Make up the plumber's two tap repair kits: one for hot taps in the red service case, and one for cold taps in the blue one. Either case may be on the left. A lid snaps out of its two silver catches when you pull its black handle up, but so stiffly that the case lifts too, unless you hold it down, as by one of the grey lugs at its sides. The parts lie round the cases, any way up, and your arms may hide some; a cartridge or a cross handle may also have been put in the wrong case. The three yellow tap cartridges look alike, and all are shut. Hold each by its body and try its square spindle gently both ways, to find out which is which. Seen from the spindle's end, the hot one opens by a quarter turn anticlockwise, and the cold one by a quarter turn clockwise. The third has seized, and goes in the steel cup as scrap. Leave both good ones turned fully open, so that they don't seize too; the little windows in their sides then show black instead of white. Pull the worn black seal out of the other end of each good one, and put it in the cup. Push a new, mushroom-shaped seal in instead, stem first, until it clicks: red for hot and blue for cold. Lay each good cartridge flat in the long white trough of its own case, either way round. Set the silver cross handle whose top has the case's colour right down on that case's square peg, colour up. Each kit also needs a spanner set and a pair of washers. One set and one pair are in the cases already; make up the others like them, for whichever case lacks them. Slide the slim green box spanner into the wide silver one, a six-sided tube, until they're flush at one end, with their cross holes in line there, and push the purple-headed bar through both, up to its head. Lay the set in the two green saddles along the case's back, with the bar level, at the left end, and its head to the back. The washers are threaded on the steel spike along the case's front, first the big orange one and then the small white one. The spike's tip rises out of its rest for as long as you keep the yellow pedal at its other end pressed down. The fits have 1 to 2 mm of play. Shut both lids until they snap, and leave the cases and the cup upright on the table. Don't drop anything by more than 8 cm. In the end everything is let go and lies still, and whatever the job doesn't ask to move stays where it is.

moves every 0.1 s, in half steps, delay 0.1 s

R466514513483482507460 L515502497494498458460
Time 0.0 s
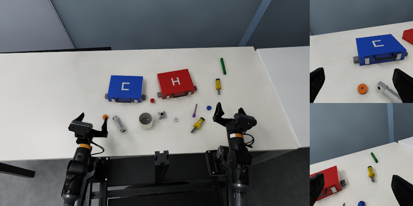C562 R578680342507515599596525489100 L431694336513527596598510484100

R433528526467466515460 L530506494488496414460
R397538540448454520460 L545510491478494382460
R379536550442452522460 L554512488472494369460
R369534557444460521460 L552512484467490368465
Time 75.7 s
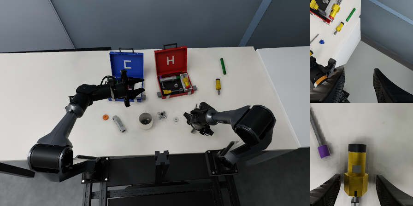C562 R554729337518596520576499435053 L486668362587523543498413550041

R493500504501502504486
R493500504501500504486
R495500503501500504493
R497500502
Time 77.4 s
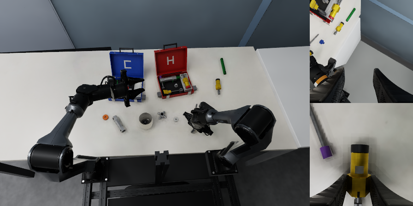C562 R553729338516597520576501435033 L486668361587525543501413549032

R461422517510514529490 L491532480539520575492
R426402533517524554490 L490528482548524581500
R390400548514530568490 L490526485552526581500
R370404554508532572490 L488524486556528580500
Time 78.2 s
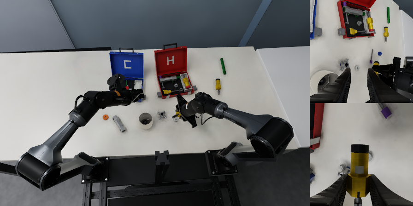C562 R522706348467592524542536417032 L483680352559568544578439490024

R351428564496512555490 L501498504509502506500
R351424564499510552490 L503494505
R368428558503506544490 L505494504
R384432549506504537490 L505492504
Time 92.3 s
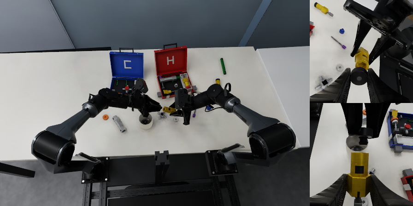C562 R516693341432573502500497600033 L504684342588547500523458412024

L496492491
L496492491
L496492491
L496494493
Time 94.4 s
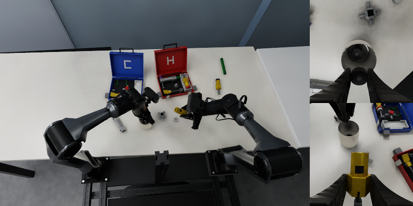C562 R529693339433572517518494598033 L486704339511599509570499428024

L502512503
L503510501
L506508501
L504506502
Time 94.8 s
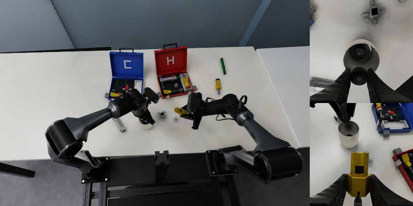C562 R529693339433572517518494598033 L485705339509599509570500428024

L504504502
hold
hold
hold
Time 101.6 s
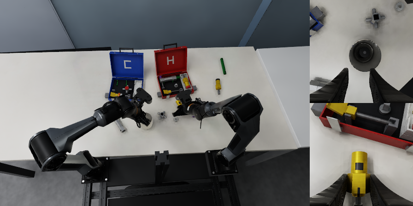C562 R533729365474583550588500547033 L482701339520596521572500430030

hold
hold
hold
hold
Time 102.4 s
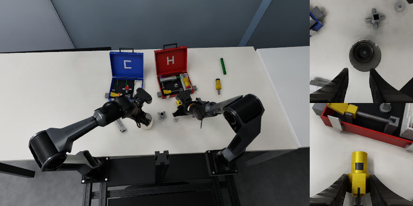C562 R534726364474584548588500548033 L482701339520596521572500430030

R562404506519440446490
R583414505517422418490
R589430503516416402490
R592450503508420393490
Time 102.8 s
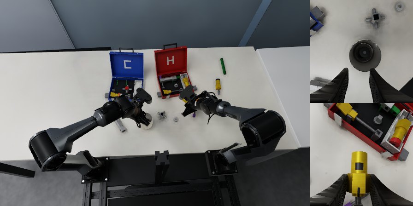C562 R546713364487587547559469574033 L482701339520596521572500430030

R590460505504424391490
R581470506497430391490
R575476505492432392490
R569482506487436391490
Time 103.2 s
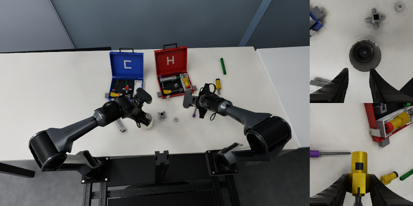C562 R561708364521585548500451587033 L482701339520596521572500430030

R567492506482440387490
R561504505476442386490
R557512505472444386490
R543530500474458411490
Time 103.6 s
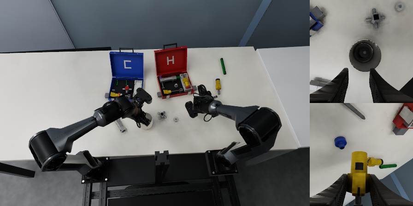C562 R570708365552569551448478582033 L482701339520596521572500430030

R531544499478472435490
R515532497488486465490
R509516496495494482490
R509504496498498489490
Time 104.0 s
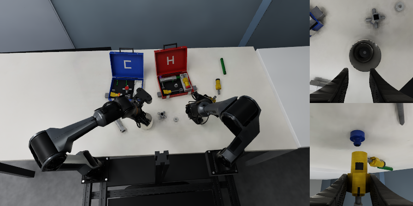C562 R573713365561560552435499576033 L482701339520596521572500430030

R509502496498498489490
R508502494498498489490
R508502494499498491490
R508502494498500494490
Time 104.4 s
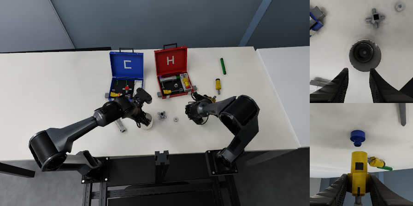C562 R574713365562558552435501576033 L482701339520596521572500430030

R505500497
hold
hold
hold
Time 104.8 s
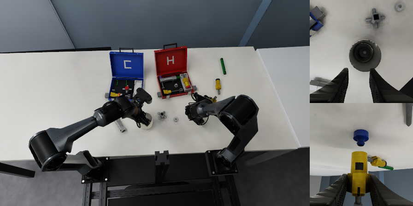C562 R574713365563558552435502576033 L482701339520596521572500430030

hold
R500510500497500502490
R499520503496502505490
R497524502496502505490
R495522503499500506490
R496518505502500506490
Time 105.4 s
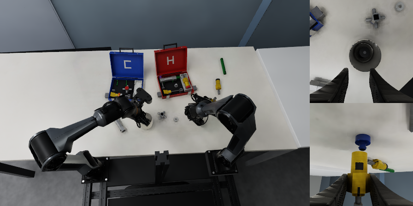C562 R575716364563558551435504576033 L482701339520596521572500430030

R496518505
R497518502
R497518502
R497514502
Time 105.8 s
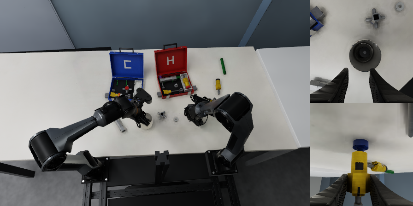C562 R574717365563558551435503576033 L482701339520596521572500430030

R497510502
R498508501
R497508499
R497508499
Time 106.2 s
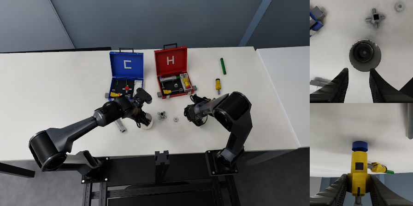C562 R574718365563558552435503576033 L482701339520596521572500430030

R497508499
R497506499
R497504499
hold
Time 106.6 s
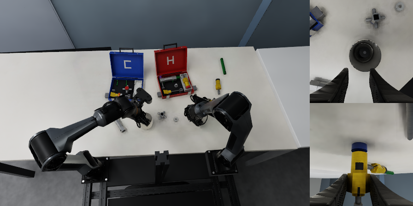C562 R574718365562559552435502576033 L482701339520596521572500430030

hold
hold
hold
hold
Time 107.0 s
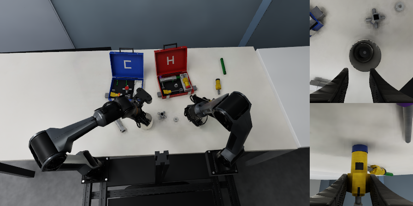C562 R574719365561560552435502576033 L482701339520596521572500430030

R503502501
R503506501
R503510501
R502514499
R502514499
R501514497
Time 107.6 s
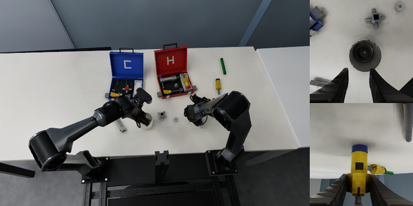C562 R574719366562558552435501576033 L482701339520596521572500430030

R499514496
R498514494
R498514494
R498514494
R497512495
R497512495
R498512494
R498512497
R498512497
R498512497
R498512494
R498512494
R497512495
R498488497 L467488491504494495500
R498464497 L432476481509488489500
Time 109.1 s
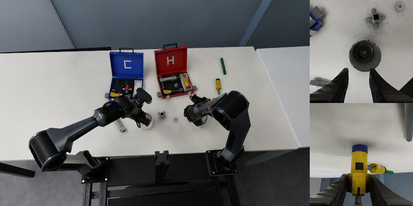C562 R574719366562558553435501576033 L481700338521595521572500431030

R458444506516512528490 L398462470518480481500
R422424521543526553490 L383456466525474476500
R380428537559540574490 L395458469528474477500
R356436544563548583490 L412464473526474478500
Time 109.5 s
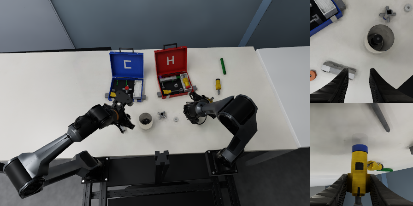C562 R564713367554564554445478581033 L463693333529589536581498441030

R347448545559554588490 L447480485517484486500
R347458545554560587490 L474492493508492494500
R348468542546564587490 L493498500
R348474542540566589490
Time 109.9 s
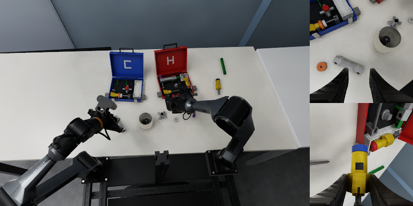C562 R538709375539570560491438578033 L456690331532583546585497447030

R348476542536568589490
R347478541531568590490
R347482541527570590490
R345484539525572591490
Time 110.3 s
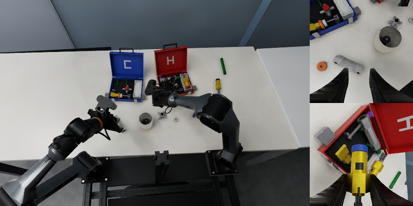C562 R512710382526575560550436559033 L456690331531583546585497448030

R345490539520574595490
R345492539516574595490
R350500536512572593490
R356506534508570591490
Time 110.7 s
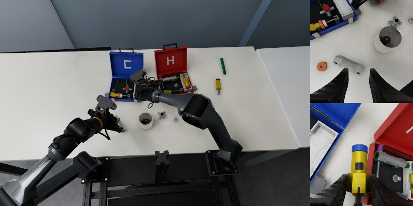C562 R487714389511579560592469524033 L456690331532583546585497447030

R397514523505554569490
R432518514502536547490
R464500507502518525490
R477480506503508515490
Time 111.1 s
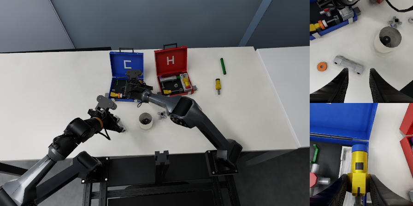C562 R476723392506581558600495498033 L456690331532583546585497447030

R481464503505502511490
R482458505507500510490
R482460505506500508490
R482460505506498508490
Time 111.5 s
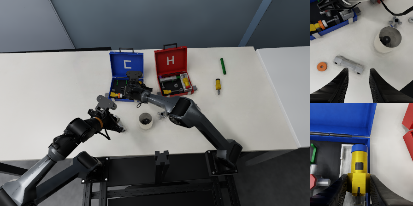C562 R475723392505581558600496496033 L456690331532583546585497447030

R485464503504498507490
R491474501
R496480501
R498486501
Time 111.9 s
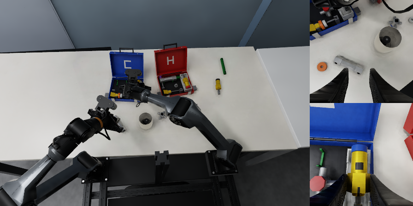C562 R473719392503580560600499497033 L456690331532583546585497447030

R500494500
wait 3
R503504501
R504506502498500501490
R504510502496502501490
R507512503494502502490
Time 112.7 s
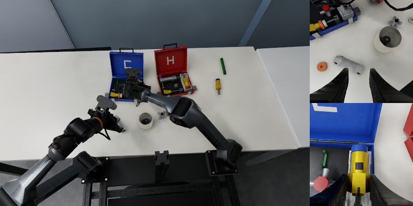C562 R473719392502580559600500497033 L456690331532583546585497447030

R508518504
R509524506
R509528506
R506534506
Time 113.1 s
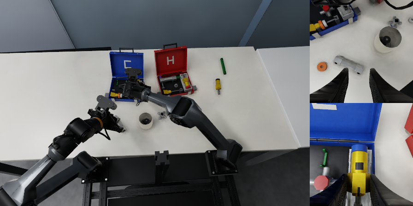C562 R473719392501581558600501497033 L456690331532583546585497447030

R508534504
R511530505
R511528505
R511524505
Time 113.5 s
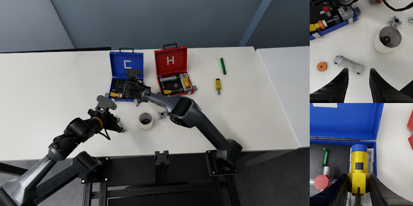C562 R472720392500582558600502497033 L456690331532583546585497447030

R511524505
R511524505
R511520505
R508512504
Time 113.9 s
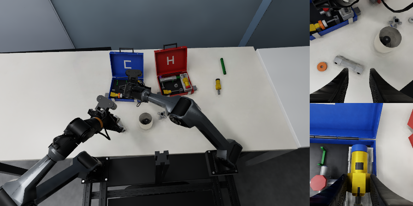C562 R473723392501582557600501497033 L456690331532583546585497447030

R504504502
hold
hold
hold
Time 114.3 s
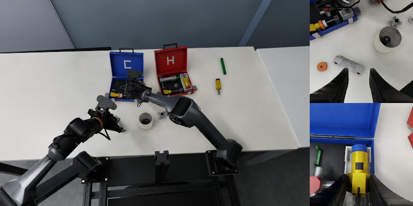C562 R474724392502582558600500496033 L456690331532583546585497447030

hold
R497498499500500500514
R500498500500500500507
R500498500
R500500500
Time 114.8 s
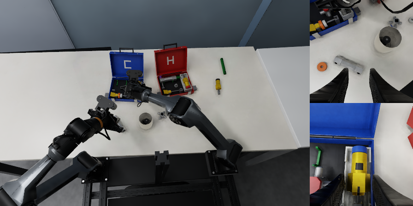C562 R474723392502582558600500496039 L456690331532583546585497447030

R499500498
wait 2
R498482487
R496466476
R490438471496482501500
R486418468490466499500
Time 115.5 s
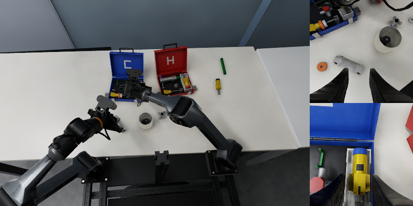C562 R473719392500581558600502498039 L456690331532583546585497447030

R473430475486442497500
R464450483486428497500
R462486497489422495500
R461508502494420494500
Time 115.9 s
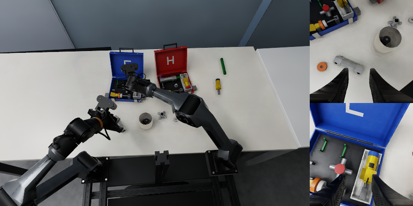C562 R468708389482585549594501533039 L456690331532583546585497447030

R456530503498424497500
R450544505501430497500
R463538503500456500500
R478524500500478500500
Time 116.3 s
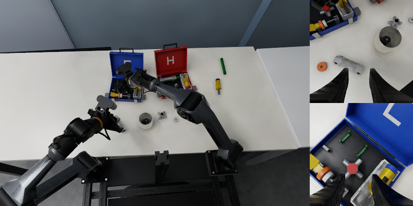C562 R462714389468587537575499566039 L456690331532583546585497447030

R488508501499492503500
R489500502
R489500502
R492500503
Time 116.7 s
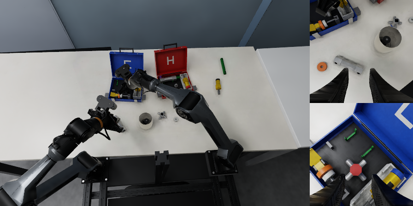C562 R462714389467587536573499568039 L456690331532583546585497447030

R494502502
hold
hold
hold
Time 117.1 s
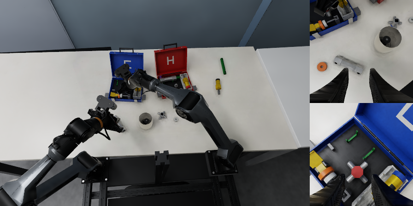C562 R461715389465587536573500569039 L456690331532583546585497447030

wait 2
R491518508
R481536515
R481546518
R484544516
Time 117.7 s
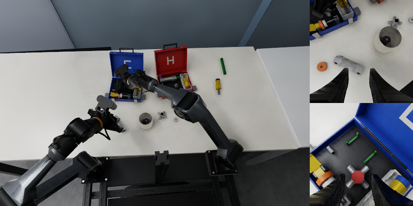C562 R458719391465586536573501569039 L456690331532583546585497447030

R491526508
R496510505
hold
hold
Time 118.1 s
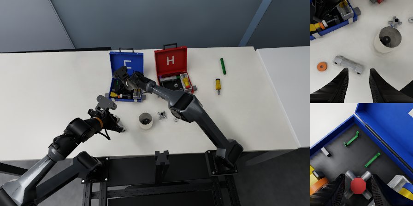C562 R457722392465586536573501569039 L456690331532583546585497447030

R502500499500500500488
R502500499500500500488
R502500499500500500494
hold
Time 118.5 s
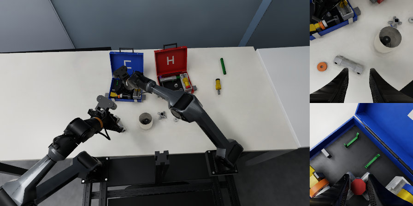C562 R457722393465586536573501569027 L456690331532583546585497447030

hold
hold
R502500499499500498481
R502498499500500500481
R502498499500500500489
